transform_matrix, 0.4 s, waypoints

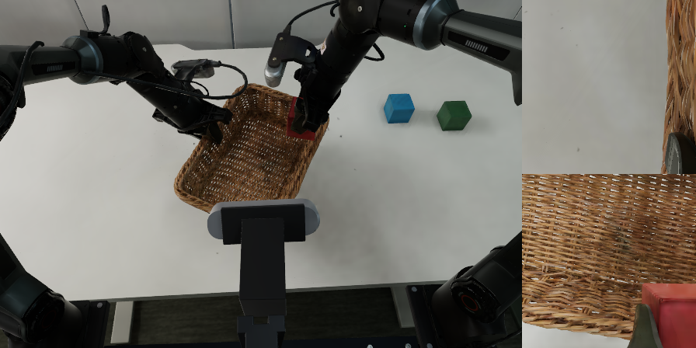R 294 -83 218, 7 29 -95, 96 -29 -2, 49. L 316 75 142, 5 -45 -89, -42 -82 39, 14. Camera -136 6 708, 54 -3 -84, -5 -100 0
right matrix: 0.278 0.958 0.068 0.294 0.912 -0.286 0.293 -0.083 0.300 -0.020 -0.954 0.218; gripper: 0.049
left matrix: 0.907 -0.418 0.046 0.316 -0.355 -0.820 -0.449 0.075 0.225 0.391 -0.893 0.142; gripper: 0.014

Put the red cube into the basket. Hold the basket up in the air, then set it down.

right matrix: 0.292 0.953 0.077 0.321 0.907 -0.301 0.295 -0.055 0.304 -0.016 -0.952 0.177; gripper: 0.005
left matrix: 0.907 -0.419 0.046 0.316 -0.356 -0.820 -0.447 0.075 0.226 0.389 -0.893 0.141; gripper: 0.000
